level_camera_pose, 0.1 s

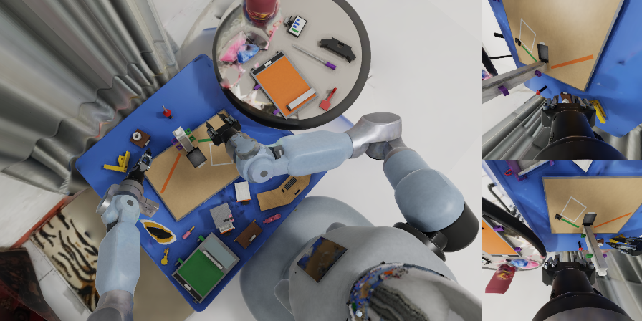R -80 1128 302, -41 71 57, -81 0 -59, 39. L -313 1247 213, 1 74 67, -63 53 -57, 44. Camera 1304, 0 99 15, 100 0 0
R480782325459571557419500441039 L422812303501574567437553443044

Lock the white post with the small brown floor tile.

L421812305498574567426544449045
